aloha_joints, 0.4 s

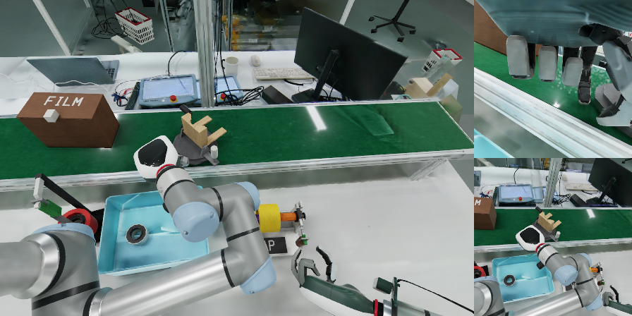R joints -4 -105 139 -197 -59 -228, 299 -219 145, 93 7 -37, -8 100 0, 42, tips 30 83 194, 33 141 197, 32 113 125, 3 132 142, -23 143 118. L joints -15 -151 -87 126 33 11, 557 192 192, 49 -30 -82, 40 91 -10, 25, tips -19 99 191, -21 136 197, -19 114 125, -3 124 104, 16 127 84. Camera 154 25 818, 56 -4 -83, 1 -100 6
[-0.257, -2.640, -1.519, 2.206, 0.577, 0.196, 0.25, -0.019, 0.099, 0.191, -0.021, 0.136, 0.197, -0.019, 0.114, 0.125, -0.003, 0.124, 0.104, 0.016, 0.127, 0.084, -0.073, -1.830, 2.422, -3.435, -1.030, -3.984, 0.44, 0.030, 0.083, 0.194, 0.033, 0.141, 0.197, 0.032, 0.113, 0.125, 0.003, 0.132, 0.142, -0.023, 0.143, 0.118]

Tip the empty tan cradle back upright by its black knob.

[-0.270, -2.652, -1.503, 2.186, 0.583, 0.215, 0.27, -0.019, 0.099, 0.191, -0.021, 0.136, 0.197, -0.019, 0.114, 0.125, -0.003, 0.124, 0.104, 0.016, 0.127, 0.084, -0.073, -1.830, 2.422, -3.435, -1.030, -3.984, 0.49, 0.030, 0.083, 0.194, 0.033, 0.141, 0.197, 0.032, 0.113, 0.125, 0.003, 0.132, 0.142, -0.023, 0.143, 0.118]
